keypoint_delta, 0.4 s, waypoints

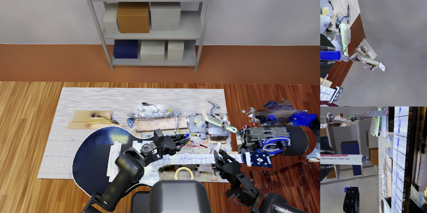R 249 963 268, -36 30 88, -93 -13 -34, 15. L 113 998 350, 89 14 43, 45 -28 -85, 14. Camera 1198, -1 88 47, 100 2 0

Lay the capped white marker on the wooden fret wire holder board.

R468432531485494496513499506 L500500500494503512506496488
